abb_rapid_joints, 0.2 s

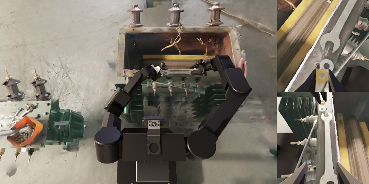R joints -80 43 103 -45 -12 72 -51, 506 -301 263, -1 81 -58, 100 0 -1, 43. L joints 40 -4 -41 76 34 -21 -66, 504 -79 223, 31 -56 -77, -88 -48 0, 18. Camera -2 54 1350, 31 2 -95, 0 -100 -2
T_ROB_R: MoveAbsJ [-79.7,43.2,102.6,-44.6,-12.3,71.6,-51.3], vmax, fine, tool0;
T_ROB_R: g_MoveTo 42.6;
T_ROB_L: MoveAbsJ [39.7,-3.8,-40.7,76.0,33.7,-21.4,-65.8], vmax, fine, tool0;
T_ROB_L: g_MoveTo 17.5;

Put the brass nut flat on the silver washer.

T_ROB_R: MoveAbsJ [-79.9,43.2,102.5,-45.1,-12.0,71.5,-52.1], vmax, fine, tool0;
T_ROB_R: g_MoveTo 44.1;
T_ROB_L: MoveAbsJ [39.6,-3.2,-41.2,75.5,33.1,-21.3,-65.2], vmax, fine, tool0;
T_ROB_L: g_MoveTo 0.0;
